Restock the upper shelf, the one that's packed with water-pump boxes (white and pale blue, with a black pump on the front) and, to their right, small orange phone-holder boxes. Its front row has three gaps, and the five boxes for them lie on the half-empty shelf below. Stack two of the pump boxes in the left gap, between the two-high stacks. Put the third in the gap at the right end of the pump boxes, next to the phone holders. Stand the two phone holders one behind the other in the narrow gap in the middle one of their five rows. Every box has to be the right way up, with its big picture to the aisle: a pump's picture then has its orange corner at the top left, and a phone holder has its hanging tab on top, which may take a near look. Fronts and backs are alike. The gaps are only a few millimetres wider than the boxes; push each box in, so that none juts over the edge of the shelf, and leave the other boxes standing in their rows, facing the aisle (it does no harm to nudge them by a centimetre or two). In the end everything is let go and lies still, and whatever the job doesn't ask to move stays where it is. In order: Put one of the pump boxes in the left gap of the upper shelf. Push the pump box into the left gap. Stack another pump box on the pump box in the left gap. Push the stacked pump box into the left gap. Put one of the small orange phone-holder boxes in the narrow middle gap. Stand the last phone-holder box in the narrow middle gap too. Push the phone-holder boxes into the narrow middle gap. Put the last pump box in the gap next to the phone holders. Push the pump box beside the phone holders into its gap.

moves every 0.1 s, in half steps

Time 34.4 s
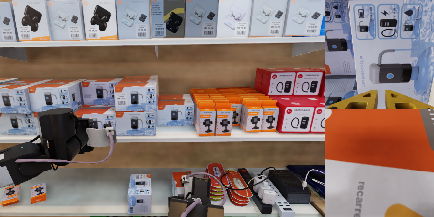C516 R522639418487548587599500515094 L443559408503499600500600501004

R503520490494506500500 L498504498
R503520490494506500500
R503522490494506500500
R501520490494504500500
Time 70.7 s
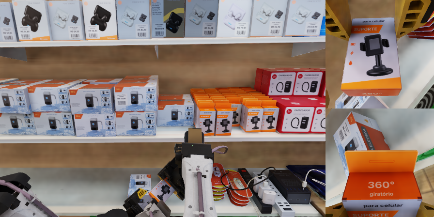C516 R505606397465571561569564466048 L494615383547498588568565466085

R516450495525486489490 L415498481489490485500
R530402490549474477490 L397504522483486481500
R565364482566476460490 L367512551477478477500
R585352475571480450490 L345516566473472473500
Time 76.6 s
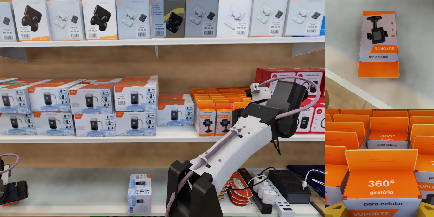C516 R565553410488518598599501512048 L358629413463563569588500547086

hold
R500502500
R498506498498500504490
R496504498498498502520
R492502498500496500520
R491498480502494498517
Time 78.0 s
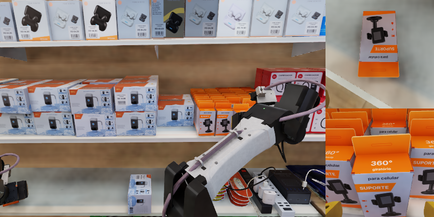C516 R565554403487519597599504512066 L358629413463563569588500547086

R499494490
R500494494
R498494496
R498496498
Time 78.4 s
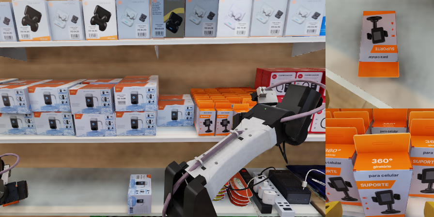C516 R565554402487518597599503513066 L358629413463563569588500547086

R500496498
hold
hold
hold
hold
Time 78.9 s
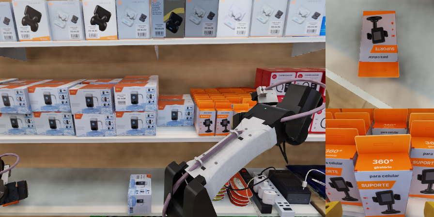C516 R565553402487518597599502513066 L358629413463563569588500547086

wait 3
L489512515
L480526531
L472542542
L470556542494500498500
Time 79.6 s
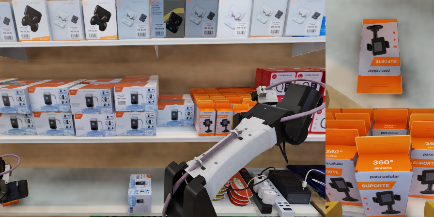C516 R565553402487518597599502513066 L355632418462561570588500548086

L472554542
L472550546
L474550543
L478548539
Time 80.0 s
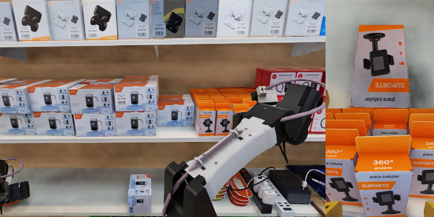C516 R565553402487518597599502513066 L350639426462561570588500548086

L485536525
L493524512
L496512506
L496510504
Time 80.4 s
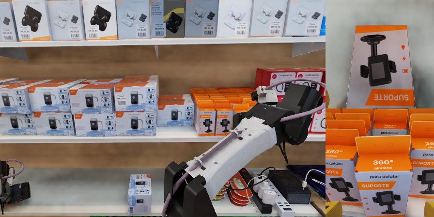C516 R565553402487518597599502513066 L349641427462562569588500548086

L498512504
L498514504
L498512502
L498508500
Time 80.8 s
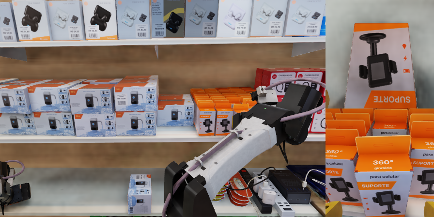C516 R565553402487518597599502513066 L349642428463562569588500548086

hold
hold
hold
L500502500500502500460
L500500500500502500460
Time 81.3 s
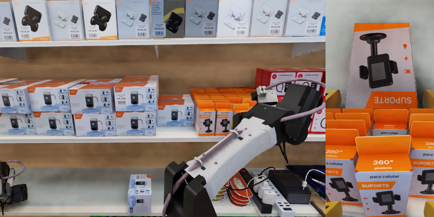C516 R565553402487518597599502513066 L349642428463562569588501547058

L500500500500500500460
L502500500500500498460
L502500500500500498460
L502500500500500498460
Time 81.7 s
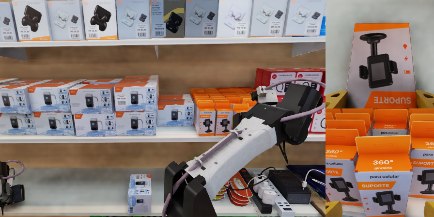C516 R565553402487518597599502513066 L349642428462562569588501547048

L502500500500500498460
L514468497506502492490
L528436493511502485490
L579450480512506465490
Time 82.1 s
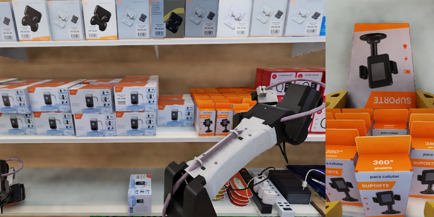C516 R565553402487518597599502513066 L351640426467566568588497547048

L625466473513510449490
L663474473511514435490
L691486472508518425490
R472526492505488484500 L698488465504518418490
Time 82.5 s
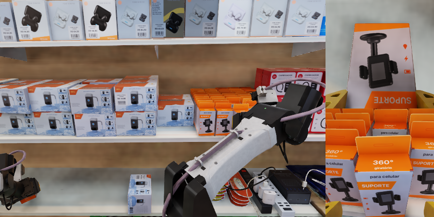C516 R565553402487518597599501513066 L374634423492569572587470539048

R441552485510474465500 L696484459499516414490
R397578477519458447520 L692474456495518414490
R367584479528446432520 L690468454491520414490
R349592486536438426510 L686464450487522415490
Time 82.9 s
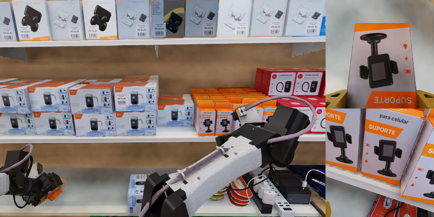C516 R551565398475516596593476528086 L403626418527564572573437528048

R339596495540432424500 L683462446484524417490
R340604497544432424500 L681462436476526419490
R346610496548432423500 L679462432470530420490
R351618490546436427500 L673450437466532424490
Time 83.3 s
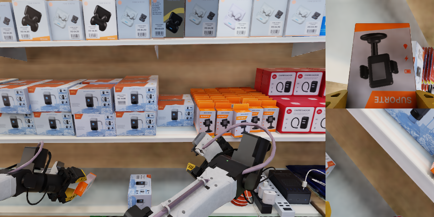C516 R525581398448512585560434546086 L432617412561551561549416522048

R357624488546438431500 L669440439462534426490
R369622487541444442500 L665438437460538432490
R379618488534450454500 L661438437459540438490
R408590499522466469500 L641442440463538450490
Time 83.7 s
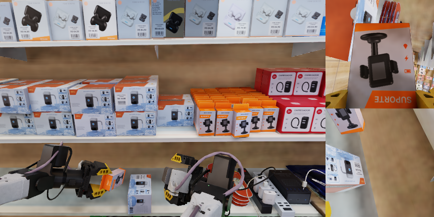C516 R503597396427513567522411541086 L458606405586532539524406524048

R428566508515478479500 L623444445468536458490
R451542523505492488500 L592456455474528469490
R462534532496498494500 L570468460479522477490
R461516526496498498500 L539482472485512487490
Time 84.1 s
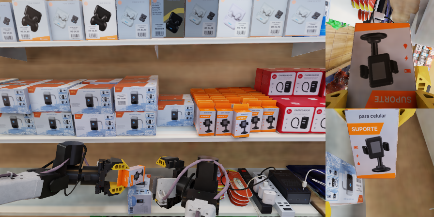C516 R494600398422513562509406532086 L473600399595521524513406530048

R457508518498494502500 L521488481490508493490
R470508510 L509492487494504496490
R484516505492500504500 L509492489496504496490
R492524504488502505500 L507492490
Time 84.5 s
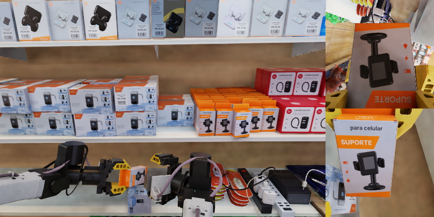C516 R490598400421511561508404528086 L474600399595520523512406533048

R492524502490500505500 L507492488
R492524502490500503500 L507494490
R492526500490498503500 L504494494
R494522500492500502500 L502496496
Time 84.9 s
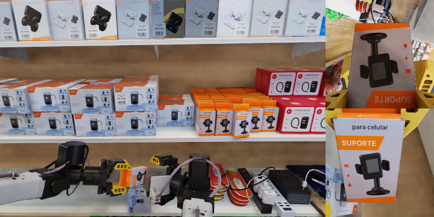C516 R490599400421512561508405529086 L475599398596519521512407534048

R496516500494500502500
R498506500
hold
hold
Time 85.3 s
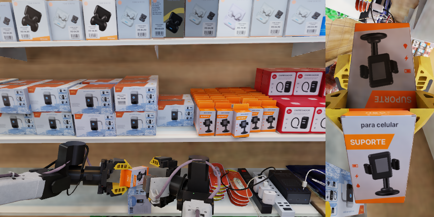C516 R489601400421513560510406533086 L475599397596519521511407534048

hold
hold
hold
R489506517498498500500
R480514531496498502500
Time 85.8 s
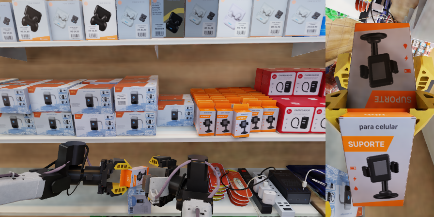C516 R488601401420512559509406531086 L475599397596519521511407534048

R470516532496496502500
R467510524498496502500
R479506511
R492502506
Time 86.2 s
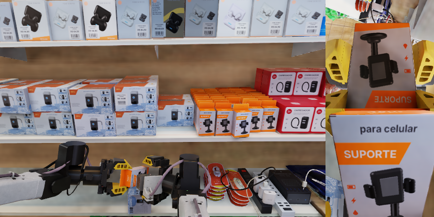C516 R483603405418512556509406533086 L475599397596519521511407534048

R500502504
hold
hold
hold
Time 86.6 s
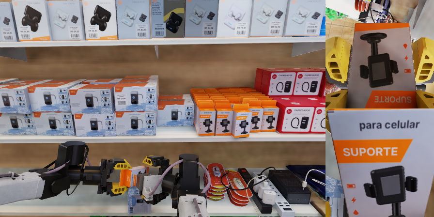C516 R483603406419512557509406533086 L475599397596519521511407534048

hold
R502500500500502500460
R500500500500502500460
R500500500500500500460
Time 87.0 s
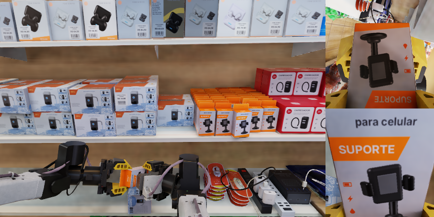C516 R483603406419512558509406533051 L475599397596519520512407534048

R500502498498500500460
R500500498498500500460
R500502498498500500460
L500500502502500500539
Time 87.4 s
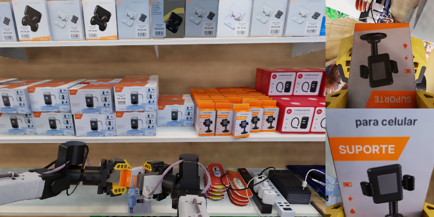C516 R483603406419512558509406533051 L475599397596519520511407534052

L500500502502500500539
L500502500500500502530
R500494500 L498508500
R500494500 L498506500
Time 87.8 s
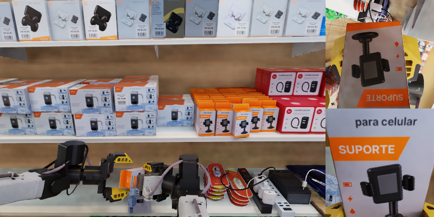C516 R483604406419513557509407535051 L475598397596519521511406533085

R500494500
R500494500
R500494500
R500494500
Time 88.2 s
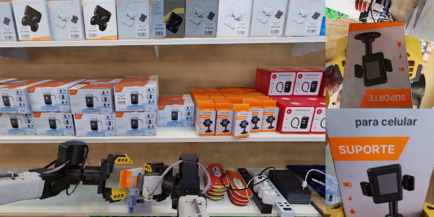C516 R483604406419513557509407535051 L475598397596519520512406533085

R500494500 L469502482500506500500
R500494500 L438504459502512498500
R500494500 L408502471506500502500
R500496500 L395512488504490506500
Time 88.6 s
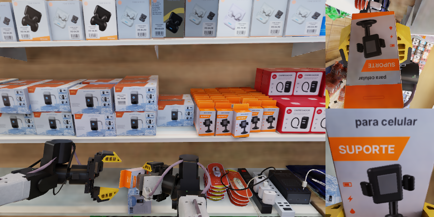C516 R483604405419513557509407534051 L464595394596519522511406531085

R521478483487496519490 L427520516513476519500
R542458466472492536490 L460522532524468531500
R588426467465504550490 L496532534537464546500
R617404476463512554490 L514534533545462558500
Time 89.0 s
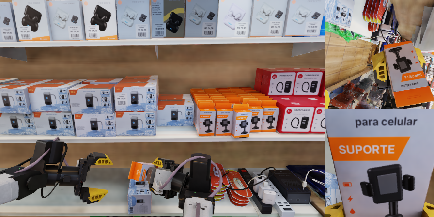C516 R494597404421505561526413541051 L459599396588531536523406525085

R637408481459524556490 L520548533548460570508
R641422478453530559490 L514560541546456578508
R640438466449538563490 L504562546547454584500
R640436458453544563490 L499562548547452586500
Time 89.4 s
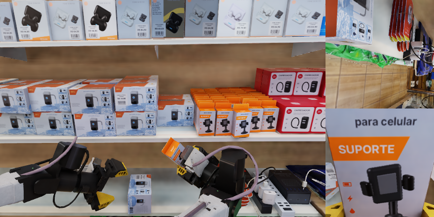C516 R520584401439498579560433544051 L467607395569550553554416509093

R640424450461552564490 L496554542553452587500
R640414450467558566490 L494542536557452587500
R649418472472556574490 L494534528561450587500
R660418495480554575490 L493528522565448587500
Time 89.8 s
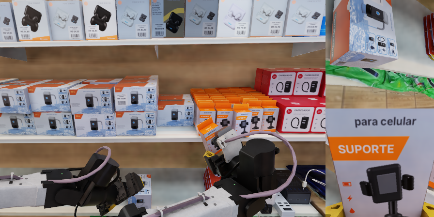C516 R542570393467496594588462529051 L474615396537555575583445500093

R645432520486542569490 L499536514567452591500
R634450535487534563490 L504540508569456594500
R598474535489524549490 L510542501561466585500
R570488528492516534490 L516536495554476575500
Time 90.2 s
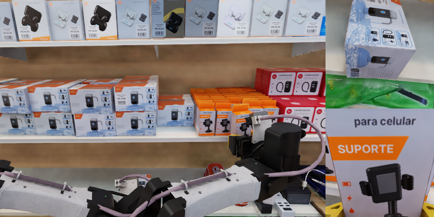C516 R560564399482497598598494518051 L479625395507543590598483501093

R541494516497512518490 L494528508541484554500
R525496509498508508490 L477528521528488539500
R514496505 L474518533517490523500
R510494503 L476526535507494520500
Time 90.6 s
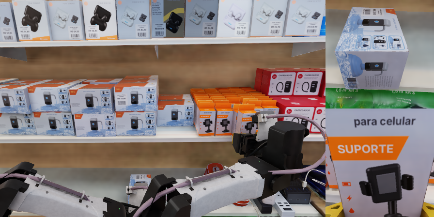C516 R564564400486497599599502514051 L483626397498529596600497503093

R510494503 L478526539505492514500
R508494502 L480528535503492510500
R508498502 L481534523501494512500
R506500502 L483538511499496514500
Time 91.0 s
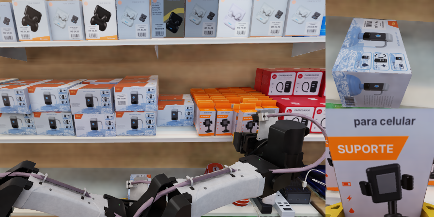C516 R565564400487497599599502513051 L482624402497526596600495505093

R504500502 L484540505499498514500
L484540503499496512500
L482542503499496512500
L480542503499496512500
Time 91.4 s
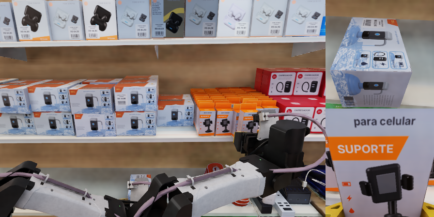C516 R565564400488497599599502513051 L482626402496526596600497504093

L482532503499496510500
L488514503500496506500
L494502502
L494500500
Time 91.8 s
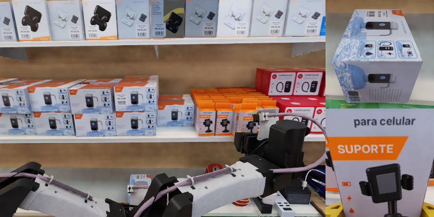C516 R565564400488497599599502513051 L481629402495527596600501505093

L494500500
L496500500
hold
hold
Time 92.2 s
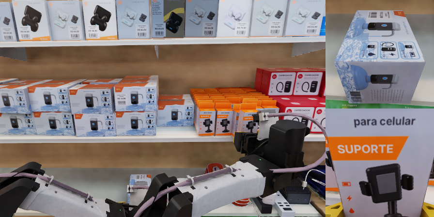C516 R565564400487497599599501513051 L480629402494526596600501506093

hold
R505502518500502500490
R508502536500506498490
R509504550500506498490
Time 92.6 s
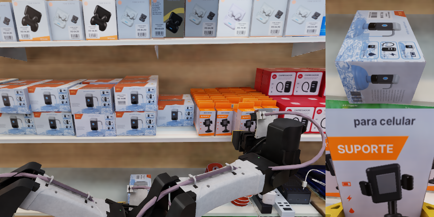C516 R565563403487497599599501513051 L480629402494526596600501506093

R511506551498508500490
R504508544500504498490
R498508536502502496490
R499506520
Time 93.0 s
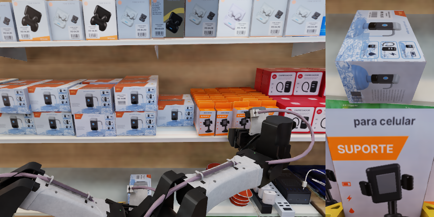C516 R564564411487498599599500513051 L480629402494526596600501506093

R501506510
R502508506
R502508504
R502508504
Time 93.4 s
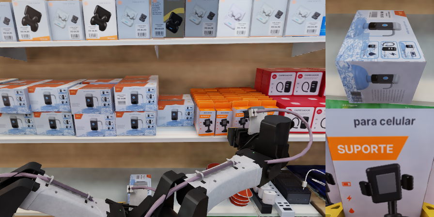C516 R564564412487497599599499513051 L480629402494526596600501506093

R502508504
R504508504
R502510502
R502510502
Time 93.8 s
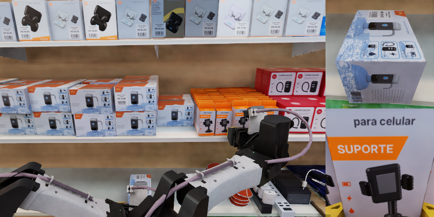C516 R564564412487497599599498513051 L480629402494526596600501506093

R502510502
R502510502
R502508500
R502506500
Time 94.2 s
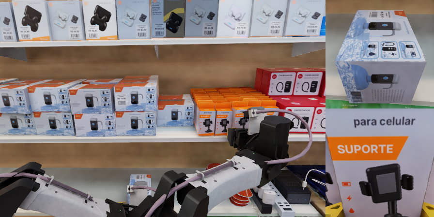C516 R564565412487497599599499513051 L480629402494526596600501506093

R502504500
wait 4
R500504500
R500506500498500504490
R494506498498496504517
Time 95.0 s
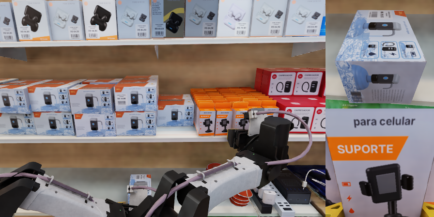C516 R564566412487498599599500513051 L480629402494526596600501506093

R488502499498492502517
R496492468500500498515
R505484440504508494500
R499478442502518494460
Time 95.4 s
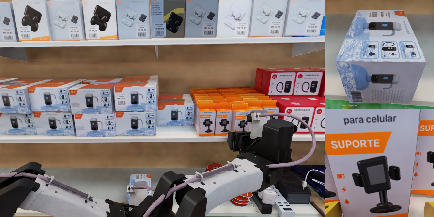C516 R566567409491499600600501509057 L480629402494526596600501506093

R486472457502522494460
R481474475502520496465
R491480482500522496484
R501490512500514498492
